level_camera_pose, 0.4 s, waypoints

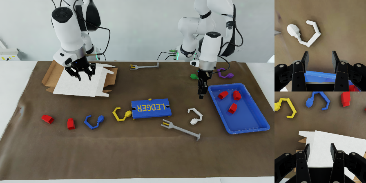R -253 643 534, -1 100 -1, -99 -1 -11, 49. L 390 781 534, 2 90 -44, 18 43 88, 48. Camera 876, 2 82 58, 100 -2 0
R437661384499600499401499489049 L597695384502590456518543588048

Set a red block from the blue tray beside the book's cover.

R437661384499600499401499489048 L621696379501597477471523593048
